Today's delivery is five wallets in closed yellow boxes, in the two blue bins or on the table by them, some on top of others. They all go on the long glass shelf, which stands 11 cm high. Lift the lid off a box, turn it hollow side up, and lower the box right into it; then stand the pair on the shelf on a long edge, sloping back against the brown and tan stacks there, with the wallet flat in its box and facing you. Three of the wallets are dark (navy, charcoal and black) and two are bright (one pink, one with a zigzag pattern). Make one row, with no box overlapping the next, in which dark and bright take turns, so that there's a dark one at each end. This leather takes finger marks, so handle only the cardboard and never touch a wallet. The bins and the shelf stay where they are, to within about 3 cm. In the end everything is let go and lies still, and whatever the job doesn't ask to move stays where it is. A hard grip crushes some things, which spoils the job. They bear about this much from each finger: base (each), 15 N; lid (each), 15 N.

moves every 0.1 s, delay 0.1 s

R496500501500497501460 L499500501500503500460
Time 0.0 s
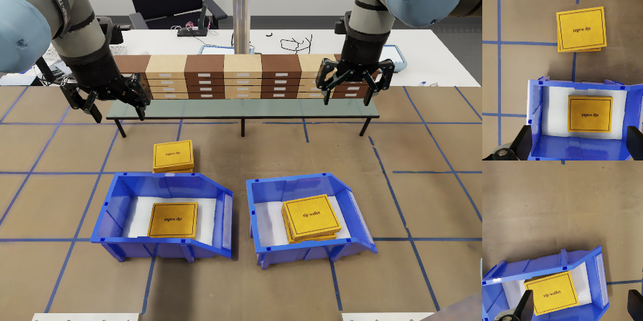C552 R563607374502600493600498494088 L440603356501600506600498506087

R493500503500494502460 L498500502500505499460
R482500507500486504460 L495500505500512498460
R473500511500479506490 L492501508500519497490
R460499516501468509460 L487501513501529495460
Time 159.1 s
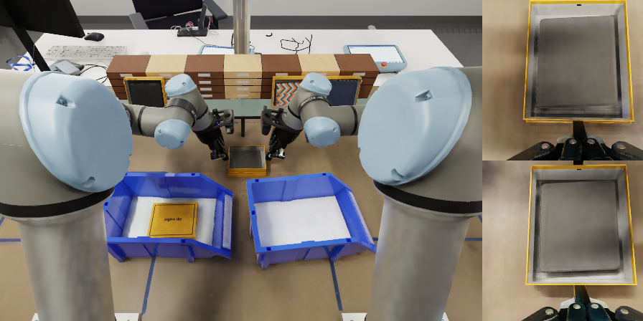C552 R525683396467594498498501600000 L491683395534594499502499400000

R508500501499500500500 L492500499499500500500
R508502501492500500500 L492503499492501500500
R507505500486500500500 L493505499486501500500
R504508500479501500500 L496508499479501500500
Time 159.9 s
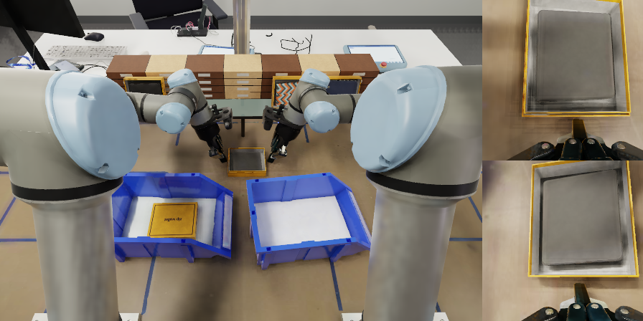C552 R527687395466591477499524597000 L489686395534591478501476403000

R501504501491500500500 L499504499491500499500
R501502501495500500500 L499502500495500500500
hold
hold
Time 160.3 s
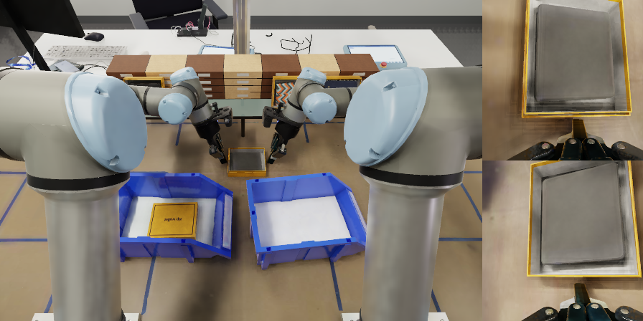C552 R527688395466590471499531595000 L489687394534589471501469405000

hold
hold
hold
hold
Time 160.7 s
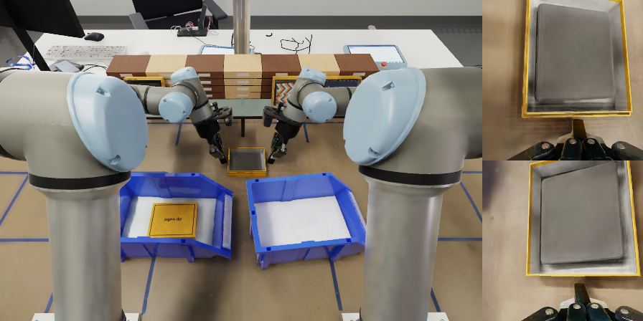C552 R528688395466589470499531595000 L489687395534589471501469405000

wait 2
R498500499 L501500499
R497500499 L501500498
R495500499 L503500498
R493500498 L504500498
R493500498 L505499498
R494500499 L504499499
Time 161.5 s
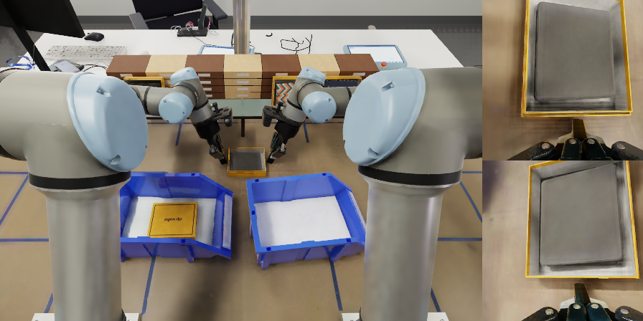C552 R527687395466589470499531595000 L489688394534589471501469405000

R496500499 L503499499
R497500499 L503499499
L502499500
L502499500
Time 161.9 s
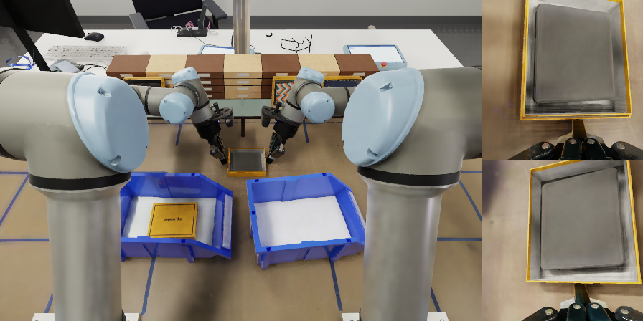C552 R526687395466589470499531595000 L489688394534589471501468405000

L502499500
L502499500
L502499500
L502499500
L502499500
L502499500
R499496500 L501495500
R500493500 L501492500
R500483499501499500500 L501482500502500499500
R500474500503499500500 L501473500503500499500
R499461500508499501500 L501461500508500499500
R498451500513499501500 L500452500512500500500
R497442500520500501500 L498443500520500500500
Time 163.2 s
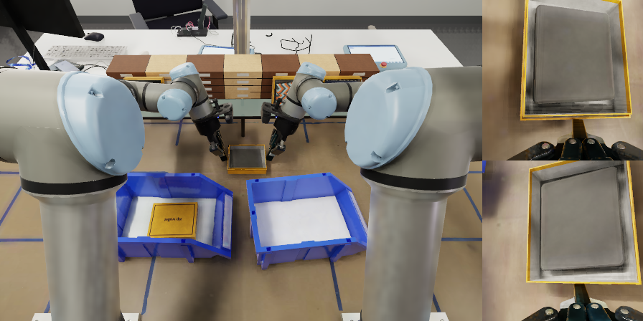C552 R526681395466590473499528596000 L489681394534590474501472404000

R495436500526500501500 L497436501526500500500
R493431500532500501500 L495431501533500500500
R492429500537500501500 L493429501538500501500
R491430505542500501500 L493430506542500501500
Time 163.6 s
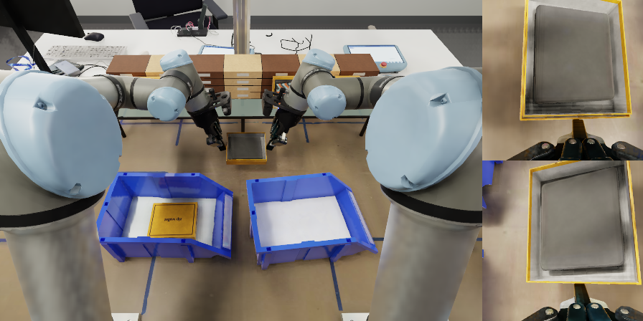C552 R525666396466594494499506600000 L488666395534594495501495400000

R491433509546500501500 L492432510546500501500
R493440519548500501500 L494440520547500501500
R494447528549500501500 L495447529549500500500
R496459539548500501500 L497460540548500500500
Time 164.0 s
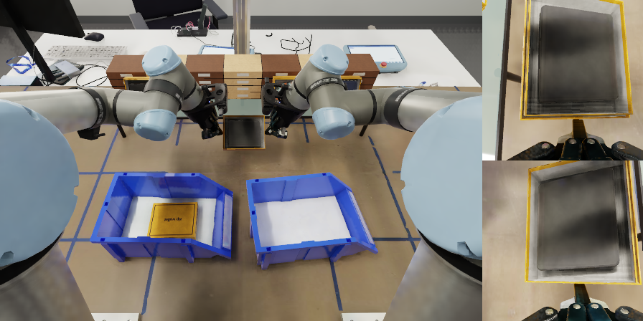C552 R523651400466589530499468595000 L486651398533589531501532405000

R497470548546500501500 L498470549546500501500
R498480557542500501500 L499480558542500501500
R498489563538500501500 L499489564538500501500
R498496566531500501500 L500496567531500501500
